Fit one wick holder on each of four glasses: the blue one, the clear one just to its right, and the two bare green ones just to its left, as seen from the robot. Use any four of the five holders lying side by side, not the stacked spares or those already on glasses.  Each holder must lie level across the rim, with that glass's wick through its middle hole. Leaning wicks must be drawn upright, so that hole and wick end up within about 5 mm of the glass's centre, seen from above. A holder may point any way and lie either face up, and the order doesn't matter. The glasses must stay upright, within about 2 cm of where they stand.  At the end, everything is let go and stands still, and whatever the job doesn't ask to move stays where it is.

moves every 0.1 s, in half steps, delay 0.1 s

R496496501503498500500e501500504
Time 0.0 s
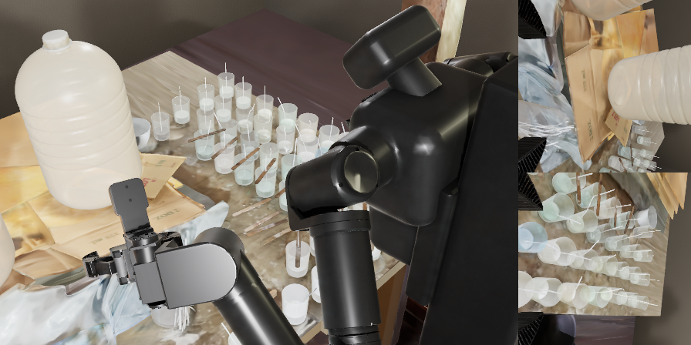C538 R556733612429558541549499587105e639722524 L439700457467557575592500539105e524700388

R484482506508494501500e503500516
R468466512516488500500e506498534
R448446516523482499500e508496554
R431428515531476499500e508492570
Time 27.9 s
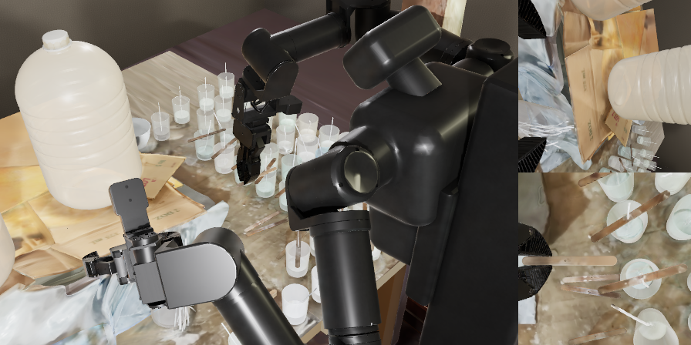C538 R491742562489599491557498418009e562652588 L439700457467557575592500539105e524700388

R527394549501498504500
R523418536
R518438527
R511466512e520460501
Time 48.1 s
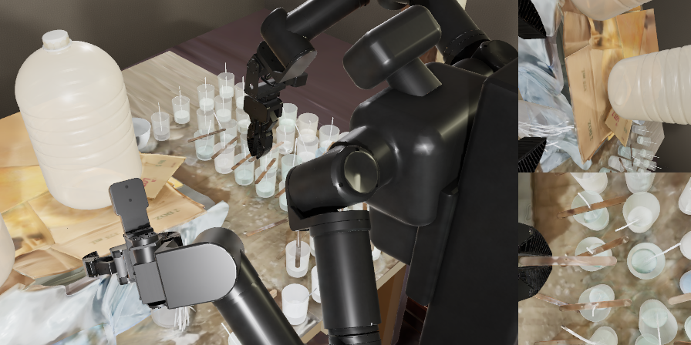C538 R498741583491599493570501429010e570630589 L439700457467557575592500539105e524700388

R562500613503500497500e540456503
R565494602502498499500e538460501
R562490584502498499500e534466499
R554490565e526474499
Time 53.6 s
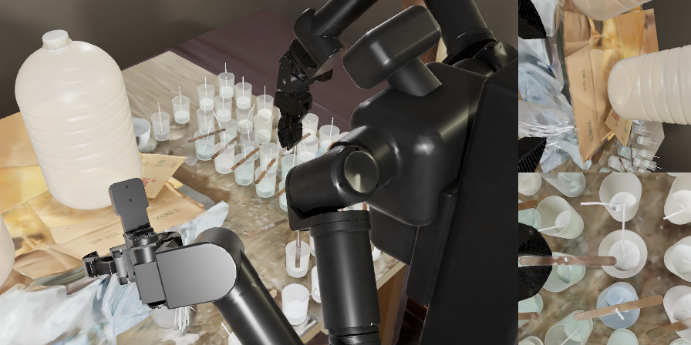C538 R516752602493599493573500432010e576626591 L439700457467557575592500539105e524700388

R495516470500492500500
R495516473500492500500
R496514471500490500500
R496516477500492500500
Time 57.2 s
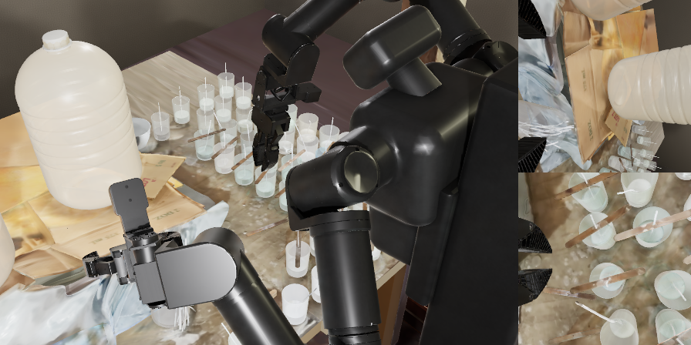C538 R497742566486599498554506416017e564629585 L439700457467557575592500539105e524700388

R479484412495512497500e468564496
R487480421493508495500e473558497
R494482436492504497500e480546496
R497488460493502498500e492528499
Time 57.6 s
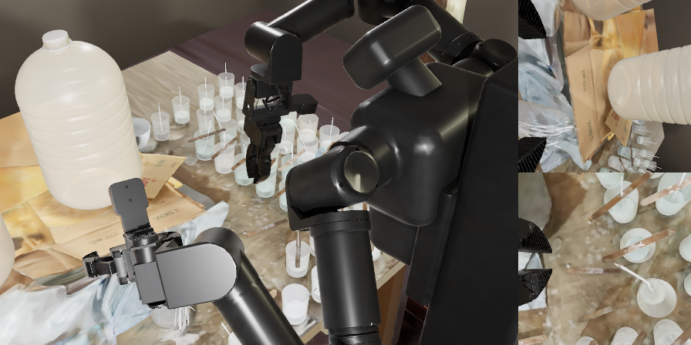C538 R495738551489599496548501412017e559639585 L439700457467557575592500539105e524700388

R500494482e496512498
R498498494
hold
hold
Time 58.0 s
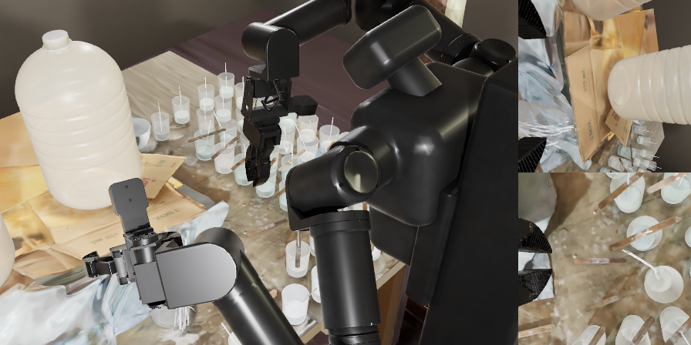C538 R495737549489599494548500412017e558643585 L439700457467557575592500539105e524700388

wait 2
R502542499
R502586499500502503500
R510610496
R511610498
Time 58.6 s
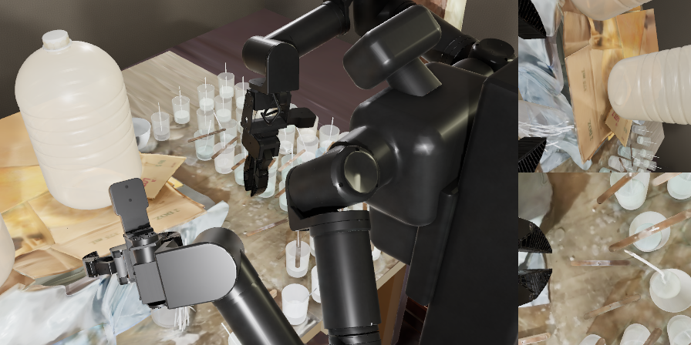C538 R494751549487599495547501412017e557650585 L439700457467557575592500539105e524700388

R509604498
R507602496
R507582496
R509562498e503550495
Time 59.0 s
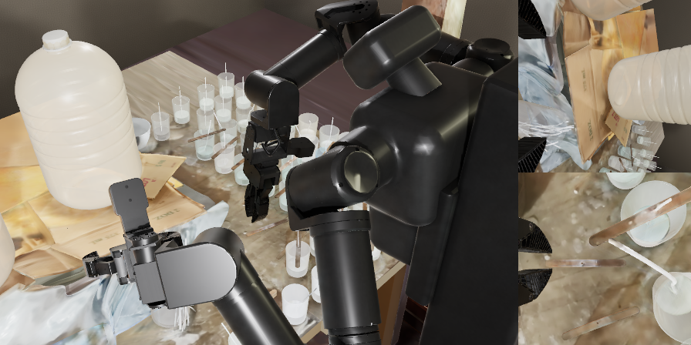C538 R494770549488599494547501412017e556661584 L439700457467557575592500539105e524700388

R504532499e506532500
R503510495
hold
hold
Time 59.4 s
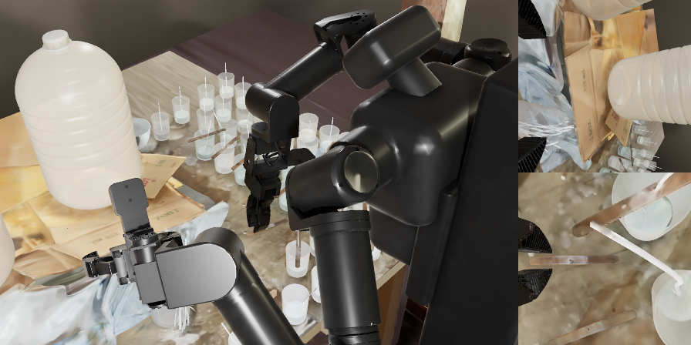C538 R495774549488599494547500412017e556666583 L439700457467557575592500539105e524700388

hold
R501506502
R503514503
R504516502
R504514502
R504512499
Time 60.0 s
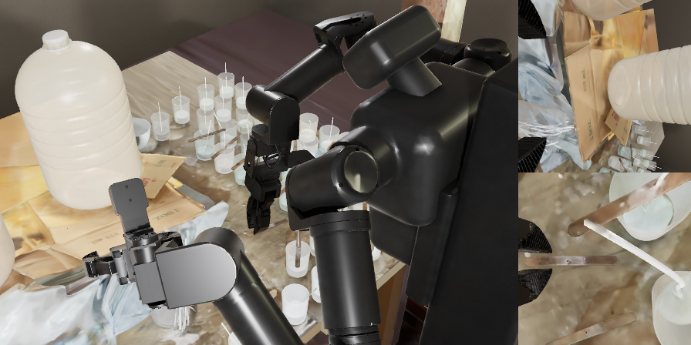C538 R495776549488599494547500412017e557667583 L439700457467557575592500539105e524700388

R507512496e510520502
R505510496498498501491e510518502
R505508496497500500491
R506508495499500498493
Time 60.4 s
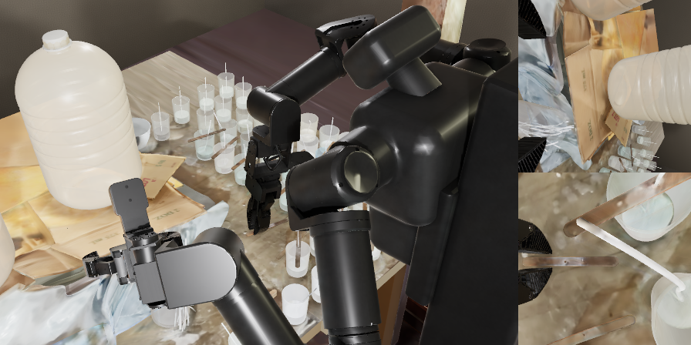C538 R495776550487599494547501412011e558669583 L439700457467557575592500539105e524700388

R508506491
R508506491
R509508492
R509508492
R506502495498500501500
R505498496495500504500
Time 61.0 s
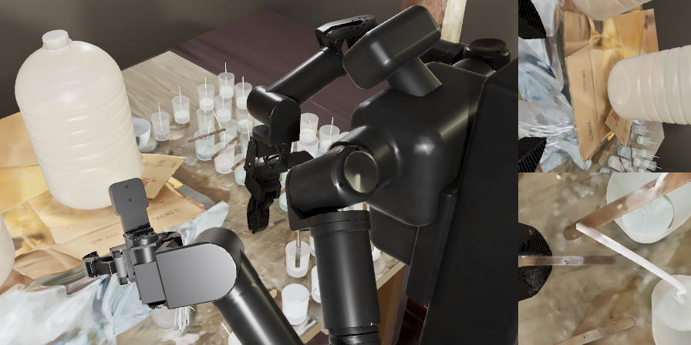C538 R495776549486599494547501412010e558669584 L439700457467557575592500539105e524700388

R503496497494500505500
R500496500495500507500
R502468496498500501500
R505438493502500496500
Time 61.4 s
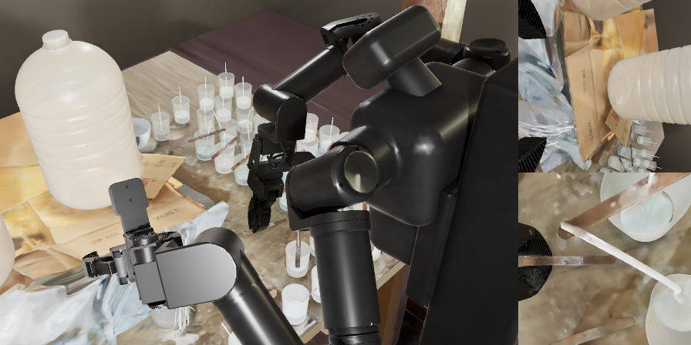C538 R497775549485598491547499412010e561667586 L439700457467557575592500539105e524700388

R495404494
R495390494e504450510
R500382506501494502500e510438515
R505380512501490502500
